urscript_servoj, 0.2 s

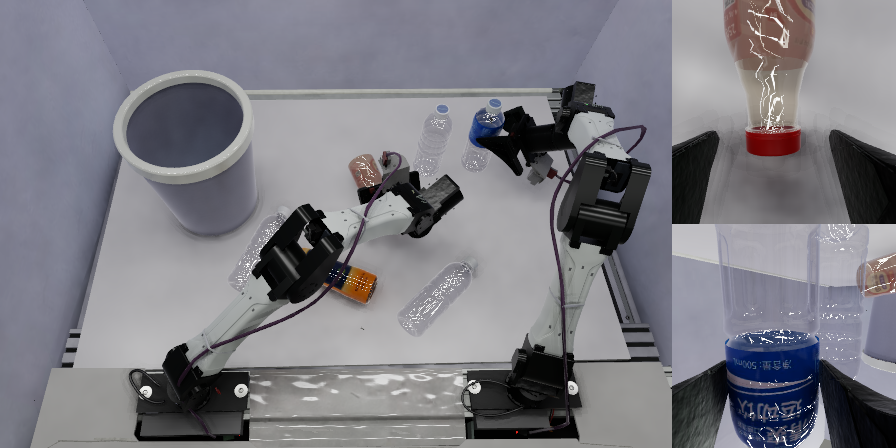R joints -16 134 110 -49 -49 113, 534 -305 126, 39 66 -64, -86 51 1, 65. L joints -56 147 121 -47 -53 -67, 400 -67 32, 76 30 -58, 35 -93 -2, 86. Camera -168 46 964, 49 -1 -87, -1 -100 0
servoj([-0.2786, 2.3389, 1.9245, -0.8559, -0.8574, 1.9718]) # right
rq_move(62) # right
servoj([-0.9736, 2.5616, 2.1121, -0.8170, -0.9186, -1.1623]) # left
rq_move(0) # left

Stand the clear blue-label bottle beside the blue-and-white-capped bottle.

servoj([-0.2777, 2.3406, 1.8874, -0.8415, -0.8846, 1.9569]) # right
rq_move(107) # right
servoj([-0.9491, 2.5795, 2.0966, -0.7454, -0.9038, -1.1213]) # left
